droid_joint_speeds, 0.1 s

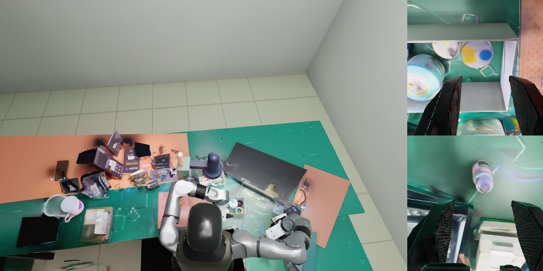R joints -56 -119 93 6 -3 -57 39, 88 -333 87, -11 17 -98, 87 50 -1, 44. L joints -106 15 -93 -2 -6 6 -73, 191 -65 82, 0 0 -100, -2 100 0, 38. Camera -91 17 1199, 53 2 -85, 7 -100 2

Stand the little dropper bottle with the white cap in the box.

[0.00, 0.00, 0.00, 0.00, 0.00, 0.00, 0.00, 0.47, -0.01, 0.97, -0.13, -1.17, 0.39, -0.23, 0.15, 0.50]
